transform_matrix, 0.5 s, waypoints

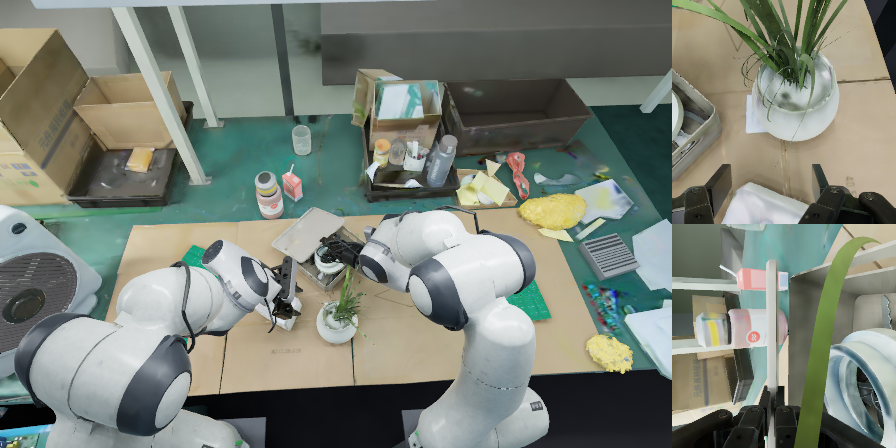R 579 -7 125, 63 66 -41, -28 -29 -91, 7. L 366 78 133, -4 -50 -86, -100 7 0, 70. Camera -84 -9 1210, 56 -3 -83, -5 -100 0
right matrix: 0.724 -0.281 0.630 0.579 -0.690 -0.293 0.662 -0.007 -0.001 -0.914 -0.406 0.125; gripper: 0.007
left matrix: -0.063 -0.997 -0.036 0.366 -0.861 0.072 -0.503 0.078 0.504 0.000 -0.864 0.133; gripper: 0.070

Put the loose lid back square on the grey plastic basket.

right matrix: 0.711 -0.061 0.701 0.489 -0.703 -0.068 0.708 -0.100 0.004 -0.996 -0.091 0.122; gripper: 0.000
left matrix: -0.065 -0.997 -0.035 0.366 -0.862 0.074 -0.502 0.078 0.503 -0.002 -0.864 0.133
